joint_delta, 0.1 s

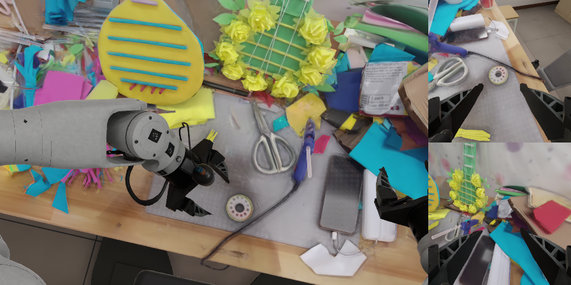R joints -118 -78 126 -134 -3 47 52, 363 -302 186, 80 23 -56, 28 -96 1, 82. L joints 18 -38 20 -110 -35 15 -36, 265 19 60, -16 -59 -79, -96 26 0, 77. Camera 103 -9 1058, 26 6 -96, 22 -98 0

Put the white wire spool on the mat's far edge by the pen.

L508482501506497505513499
